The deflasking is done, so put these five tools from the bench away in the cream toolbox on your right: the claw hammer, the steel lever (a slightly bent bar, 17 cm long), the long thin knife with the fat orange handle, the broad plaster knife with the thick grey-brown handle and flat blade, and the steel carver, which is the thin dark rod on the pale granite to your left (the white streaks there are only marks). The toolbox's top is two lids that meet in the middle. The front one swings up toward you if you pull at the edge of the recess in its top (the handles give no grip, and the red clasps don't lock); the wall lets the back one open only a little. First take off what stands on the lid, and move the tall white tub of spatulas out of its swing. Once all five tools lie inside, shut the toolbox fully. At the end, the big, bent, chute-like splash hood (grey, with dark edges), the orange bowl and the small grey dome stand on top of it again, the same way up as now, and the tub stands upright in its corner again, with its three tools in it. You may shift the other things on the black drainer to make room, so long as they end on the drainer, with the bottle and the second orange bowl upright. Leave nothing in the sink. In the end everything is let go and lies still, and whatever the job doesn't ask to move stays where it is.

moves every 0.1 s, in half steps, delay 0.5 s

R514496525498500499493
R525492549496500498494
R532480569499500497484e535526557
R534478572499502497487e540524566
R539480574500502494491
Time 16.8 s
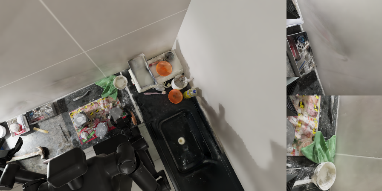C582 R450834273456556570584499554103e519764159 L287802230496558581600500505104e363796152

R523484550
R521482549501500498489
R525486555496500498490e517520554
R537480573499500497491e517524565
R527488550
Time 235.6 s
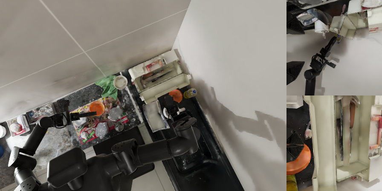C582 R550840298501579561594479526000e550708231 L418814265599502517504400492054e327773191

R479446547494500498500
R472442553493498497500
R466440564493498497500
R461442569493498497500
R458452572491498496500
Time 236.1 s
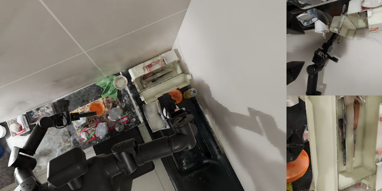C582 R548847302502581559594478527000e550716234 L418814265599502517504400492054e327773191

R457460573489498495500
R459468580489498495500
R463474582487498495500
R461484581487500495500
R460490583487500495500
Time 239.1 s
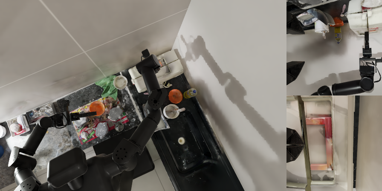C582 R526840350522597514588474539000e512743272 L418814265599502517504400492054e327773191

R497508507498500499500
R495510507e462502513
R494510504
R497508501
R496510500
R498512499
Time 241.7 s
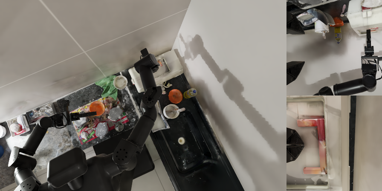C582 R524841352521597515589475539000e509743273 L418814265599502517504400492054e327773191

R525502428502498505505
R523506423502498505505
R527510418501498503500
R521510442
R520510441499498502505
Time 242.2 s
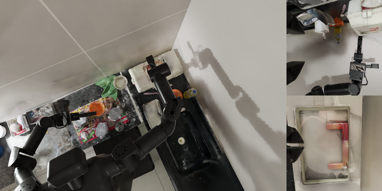C582 R528833338511597521591481538006e535736257 L418814265599502517504400492054e327773191

R514508434502498505505
R526512414498498504500
R515510441
R513508441498500504505
R509508435501498507505
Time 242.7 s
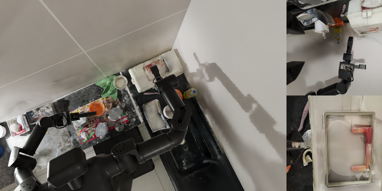C582 R532833323506597525591484538011e546723244 L418814265599502517504400492054e327773191

R520512413499498508500
R513508441e498460484
R513508441498500504505e494462487
R511508431501498507505
R519512411500498506500
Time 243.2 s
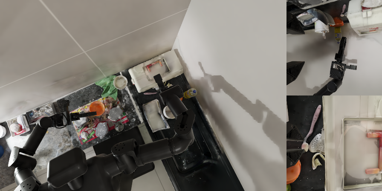C582 R536834310502596528591487539017e549711236 L418814265599502517504400492054e327773191

R514508439
R511508442498500504505
R509506435501498507505
R517510414499500508500
R512508442
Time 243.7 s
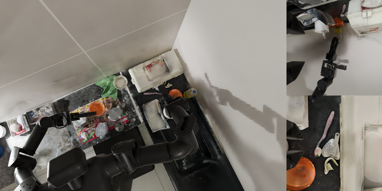C582 R539835295496595531591491540023e549701230 L418814265599502517504400492054e327773191

R512506442498500504505
R506504442501498507505
R513508432
R512506444498500504500e497496503
R506504464e498496506
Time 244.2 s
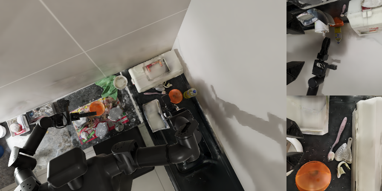C582 R543837281492594532591495540028e549697225 L418814265599502517504400492054e327773191

R507506466498500504500
R505504472
R507504473
R504502480
R503502482501498503500
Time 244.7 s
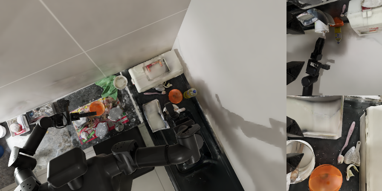C582 R545837269488593534591497541032e549695223 L418814265599502517504400492054e327773191

R503502482
R504502480
R502502486
R501502492
hold
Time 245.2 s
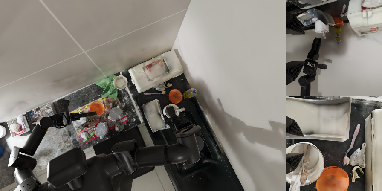C582 R546838264486593534591499541032e549695223 L418814265599502517504400492054e327773191

hold
hold
R496520505
R492540510
R490550515
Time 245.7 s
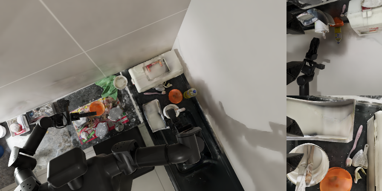C582 R547838261485593534591499541032e549696223 L418814265599502517504400492054e327773191

R491548516
R494542515
R495534511
R499524508
R500520506
R501518507
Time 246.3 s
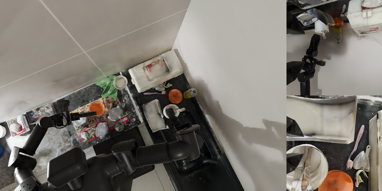C582 R545846263485593534591500542033e550702225 L418814265599502517504400492054e327773191

R500516506
R500514504
R500514504
R500514504
R500512504
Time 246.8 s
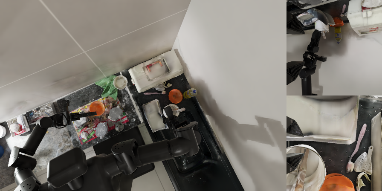C582 R543853265485593534591500542033e551709228 L418814265599502517504400492054e327773191

R503506503499500502468
R504502502500500500468
R502500501500502500476
R498500499500502500494
R498500499500500500494
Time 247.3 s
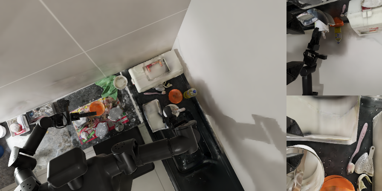C582 R543856266485593534591500542033e551713230 L418814265599502517504400492054e327773191

R498500499500500500494
hold
hold
hold
hold
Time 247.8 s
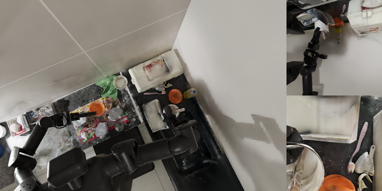C582 R543857267484593534591500542007e551713230 L418814265599502517504400492054e327773191

R500482500
R500464500
R502448505
R499444502
R499442502
R500442500
R501442503
R503442503
R504452517500502500494
R507462531500506500494
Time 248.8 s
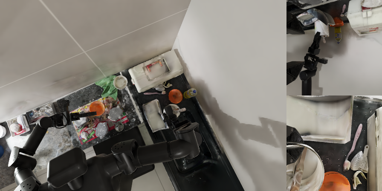C582 R543847266485593534591500541007e551704226 L418814265599502517504400492054e327773191

R508478555502508501494e492488514
R511490569502510501494e497504524
R512498561500508500494
R511498563500508500494
R515498571500510500494
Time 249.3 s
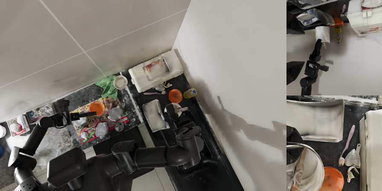C582 R544834268485593534592500540007e548693222 L418814265599502517504400492054e327773191

R513496581502512501494
R507496557502506501494
R510496556503506499494
R519498564502512501494
R521494582503512499494
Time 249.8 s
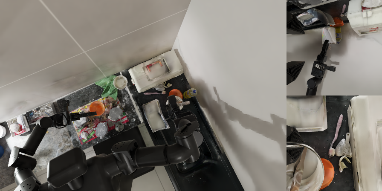C582 R546832283488593535595500531007e547694225 L418814265599502517504400492054e327773191

R514494555503506499494
R516494556504508500494
R528496563502512501494
R532494580503514499494
R519492555502508501494
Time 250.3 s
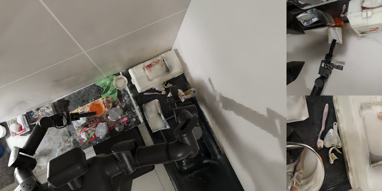C582 R550833297492593535598501522007e548699229 L418814265599502517504400492054e327773191

R519494553502508501494
R528496563502510501494
R531494577504512500494
R519492553504508500494
R522494552502510501494
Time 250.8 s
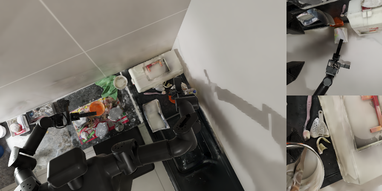C582 R555833311495593536599500513007e549706234 L418814265599502517504400492054e327773191

R532500560500512500494
R521496556504508502494
R508510538506506502494
R509528525
R503550514
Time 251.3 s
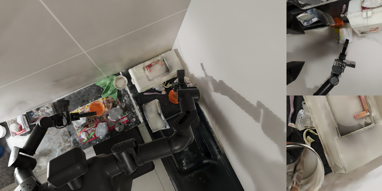C582 R561833323498593536600500505007e548715239 L418814265599502517504400492054e327773191

R494558509
R496538500
R493534495
R494534500
R490540494
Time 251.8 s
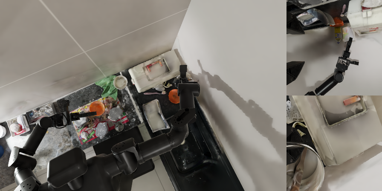C582 R565837332500593537600500500007e546726244 L418814265599502517504400492054e327773191

R497522497
R504518500
R508518501
R505520498
R504516500
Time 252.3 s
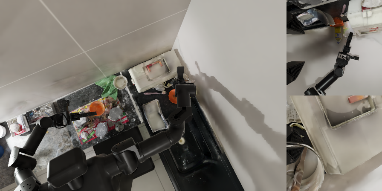C582 R562848333499593538600501500007e544734246 L418814265599502517504400492054e327773191

R504514500
R504514500
R504514502
R502510501
R501504503
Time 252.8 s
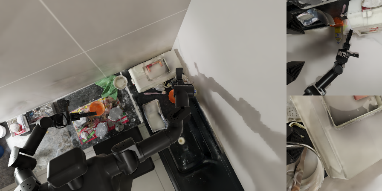C582 R561853332500593538600500500007e542737247 L418814265599502517504400492054e327773191

hold
hold
hold
hold
hold
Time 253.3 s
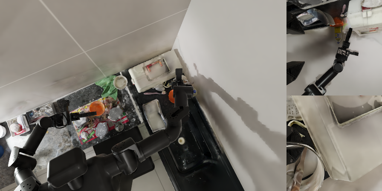C582 R562856332500593538600500500007e541740247 L418814265599502517504400492054e327773191

hold
L490502498e495498496
L463506489502500501500e483490489
L424510476e467478476
L390514462503500503500e454468464
L368510449e445458454
L353502436e444450447
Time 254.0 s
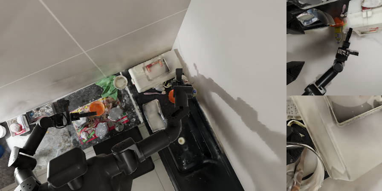C582 R562856332500593538600500499007e541740248 L418814265599502517503400492054e326773190

L346496427e445446443
L351486425e450444441
L364478426e458446444
L385474432497498501500e468452450
L414478446e479464461
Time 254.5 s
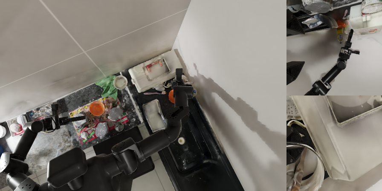C582 R562856332500593538600500499007e541740248 L394815256599501516503401490054e318766184

L449486466497498501500e488478476
L480494485e495490491
L498498495
hold
hold
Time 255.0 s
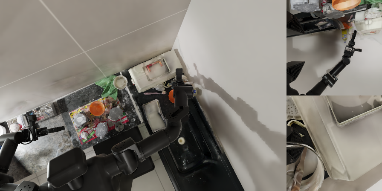C582 R562856332500593538600500499007e541740248 L362811238599502516503400491054e308755171

hold
hold
R500500500500502500530
R500500500500502500530
R501500498498500499525
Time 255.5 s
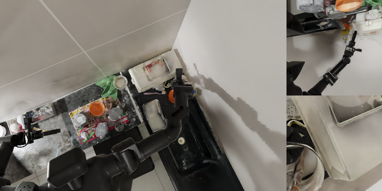C582 R562856332500593538600500499007e541740248 L357809235599502517504400492054e306752168

R503498499500500500510
R503496503
hold
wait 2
R500474489
R500450478
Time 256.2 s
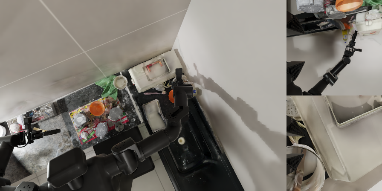C582 R562856332500593538600500499035e541740247 L357809235599502517504400492054e306752168

R501438470
R492442462
R473460455503494499506
R458474449504490500506
R468494452500492500505
R468498457502494501509
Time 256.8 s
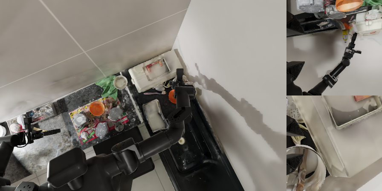C582 R561849330499592538600501499036e544733245 L357809235599502517504400492054e306752168

R456498454506494500508
R446500441504492502506
R446502441504492502509
R447502444506492502507
R446504441506490502505
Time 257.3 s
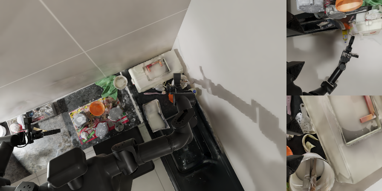C582 R554841321497591541600502504042e548716239 L357809235599502517504400492054e306752168

R448504442506490502509e495480502
R447504444506492502508e494484504
R447506440504492500506
R446506441504492502509
R445504443504492502507
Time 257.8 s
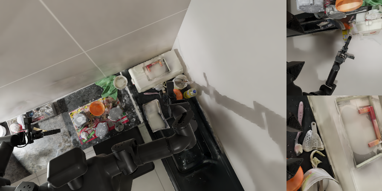C582 R540840309492588547599503512053e548709236 L357809235599502517504400492054e306752168

R449504445506492502505
R445506445506492502508
R448510442504494502506
R445510445505494504505
R445512443505492504507
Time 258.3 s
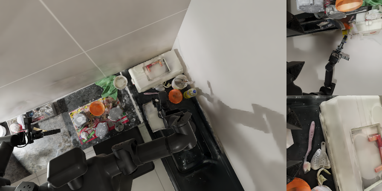C582 R526840296486585551598503520064e548707236 L357809235599502517504400492054e306752168

R445514443506492502505
R446512446506492502500
R446514446503494503506
R448514447504494502505
R446514448506492502500
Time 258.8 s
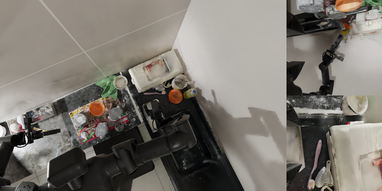C582 R513841284480581555596504528073e549711236 L357809235599502517504400492054e306752168

R446516448505492504506
R450516447506494502500
R450516447506494502500
R447516449506492502505
R449516449506492502500
